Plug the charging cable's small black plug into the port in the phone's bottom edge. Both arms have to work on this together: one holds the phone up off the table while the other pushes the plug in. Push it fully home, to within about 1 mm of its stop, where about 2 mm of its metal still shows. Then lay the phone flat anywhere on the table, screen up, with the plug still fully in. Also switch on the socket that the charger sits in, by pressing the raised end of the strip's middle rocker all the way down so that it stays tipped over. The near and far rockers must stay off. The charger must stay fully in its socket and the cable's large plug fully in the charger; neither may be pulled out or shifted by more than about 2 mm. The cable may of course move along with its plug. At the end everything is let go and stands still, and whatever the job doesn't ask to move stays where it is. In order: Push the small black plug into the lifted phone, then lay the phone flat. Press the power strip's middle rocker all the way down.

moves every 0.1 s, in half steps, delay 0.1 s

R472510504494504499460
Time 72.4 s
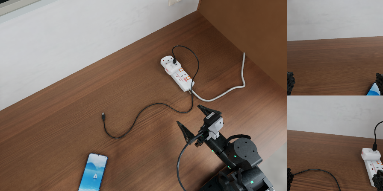C564 R536648306439506579579495561090 L438650237447506585585505553090

R443518509489508495460
R434534516481516493469
R447542528477530491488
R451526533481534493494
R448508534485534498500
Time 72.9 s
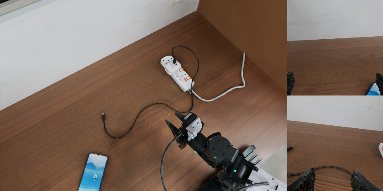C564 R521656305437518576576496564039 L438650237447506585585505553090

R441492534488532504500
R435492533490530505500
R430490530489528507500
R425490526489526507500
R421492524488524509500
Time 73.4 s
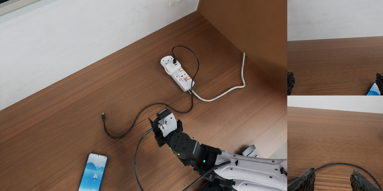C564 R507663310450533580584496554039 L438650237447506585585505553090

R423496523488524509500
R421498522486522508500
R417498520488522509500
R415496520488522509500
R414498517489520507500
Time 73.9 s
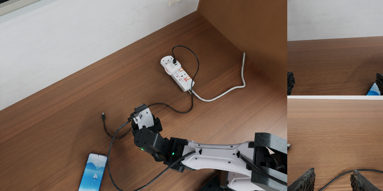C564 R489668314462546580590497545039 L438650237447506585585505553090

R411500518488520509500
R410500517489520510500
R410502517488520509500
R409502514489520507500
R409502514488518509500
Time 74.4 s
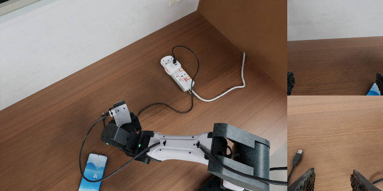C564 R475673316471556578593498537039 L438650237447506585585505553090

R409506514489518510500
R416510514489518507500
R424510509489516507500
R437506506492514509500
R452510501494512510500
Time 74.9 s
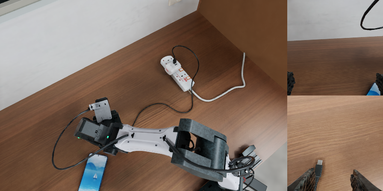C564 R460678320481565574596498526039 L438650237447506585585505553090

R466516498492510509500
R473520495491508506500
R474520496492506505500
R476514497494506506500
R478512498495506504500
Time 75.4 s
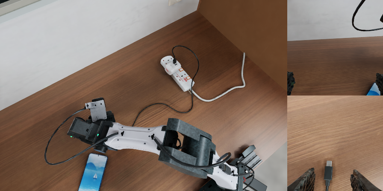C564 R457683320485568572598499522039 L438650237447506585585505553090

R479512499495506504500
R478512498495506504500
R481510500495504504500
R483504501497504505500
R486500501
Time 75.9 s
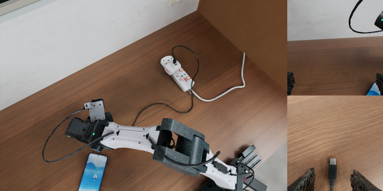C564 R456686320487571569598499519039 L438650237447506585585505553090

R486498501
R487498502
R487498502
R487498502
R487498502
R489498503
R490498501
R490500501
R490500501
R490498501
R490500501
R490500501
R490498501
R490500501
R490498501
R490500501
R490500501
R490500501
R490500501
R490500501
R490498501
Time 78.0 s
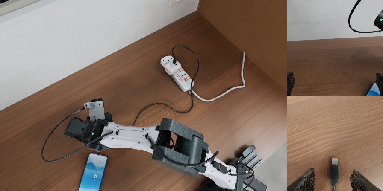C564 R455686320487571569598501518039 L438650237447506585585505553090

R493496500
R496496500
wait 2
R501502498
R507506497
R510510495
R516514493
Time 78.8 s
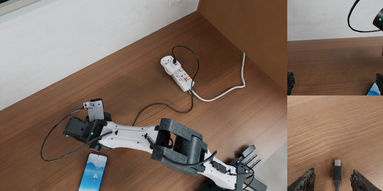C564 R454686320486571569598502518039 L438650237447506585585505553090

R520518491
R519516493
R515512495
R517514496
R517516496
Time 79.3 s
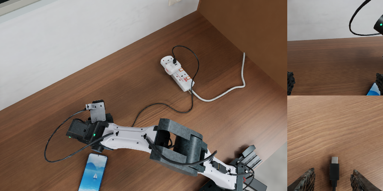C564 R455689320486571569598502518039 L438650237447506585585505553090

R515516498
R513516498
R513518498
R514520497
R517524496
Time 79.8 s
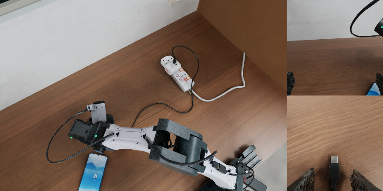C564 R455690320485571569598503518039 L438650237447506585585505553090

R517526496
R517526496
R517528496500500493500
R515530495499500494500
R515530495
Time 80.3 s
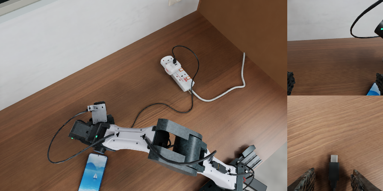C564 R456692320485571569598503518039 L438650237447506585585505553090

R515524495
R516522493
R516520493
R516520493
R516520493
R516520493499500494500
R516520493
R500500500500500500500
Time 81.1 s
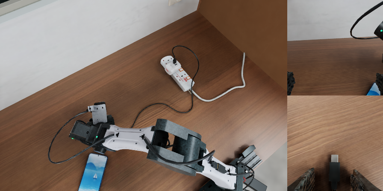C564 R455692320485570570598504517039 L438650237447506585585505553090

hold
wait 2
R500502500500500500462 L505508510485504498500
R500504500500500500462 L509518520471508494500
R503504499500500500486 L511520528458512493500
R503504499500500500490 L513506529458514495500
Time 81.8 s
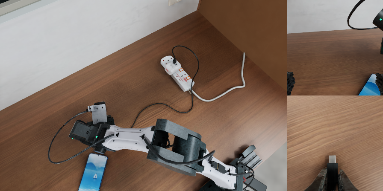C564 R455692320484570570598505517011 L439655240452521585587507548090

R501504498498500499490 L512500531459514498500
R503504499498500499490 L511500532458512500500
R503482499 L508500533460512501500
R503460499500498500490 L503502533460512501500
R507446497500490500490 L503502533460512501500
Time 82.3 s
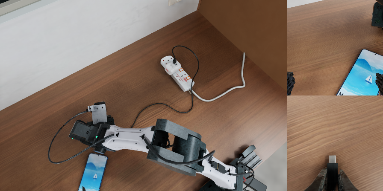C564 R455692320485570570598504517011 L443660245463549579592513536090

R510434495501480503490 L505502534460512501500
R521432489501466503490 L506500536461514499500
R525432487502456504490 L503500537461512499500
R532442482503448499490 L504500540462514500500
R538452484502446497490 L505502541462514500500
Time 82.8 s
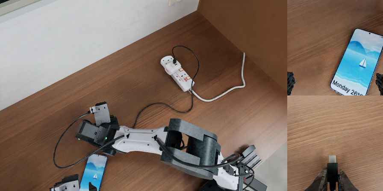C564 R458687316473570566595506532011 L445665250474575561596516522090

R539458482503442495490 L505504541462514500500
R536458480502440497490 L505502541463516499500
R534458479502440497490 L504504543463516499500
R533458478504438498490 L506506544462516497500
R530458474504438500490 L506508544462516497500
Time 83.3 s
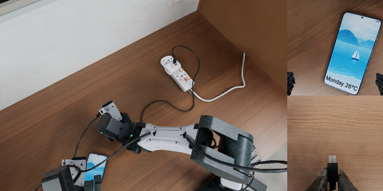C564 R467682312454571553578504563011 L448670256486594532599513506090

R531458472503438502490 L505510545463516499500
R531460470503436502490 L505512545463518499500
R530462471505436503490 L506514544462518497500
R529468468504436505490 L505524538462518497500
R528474466504434505490 L502532534463518496500
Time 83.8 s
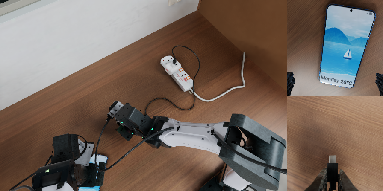C564 R475679309442572537556504583011 L450674262493600505600507495090

R529478464505434508490 L500544523461518495500
R531480461505434508490 L498552518461520495500
R535482458504434505491 L498536515475516499500
R534480460505434508490 L497518512490512501500
R533478462505434510490 L497500512498508503500
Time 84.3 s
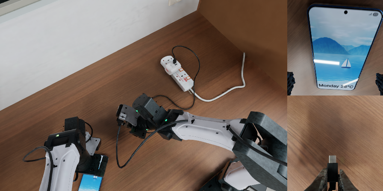C564 R482680304434574514526505597011 L451683264499598480599499486090

R534478460505434510490 L495498511501506503500
R530476460506436513490 L495500511500506504500
R520468468508442517491 L496500510500506504500
R511464479510450518490 L496500510500506504500
R500460488510462518491 L496502510499506502500
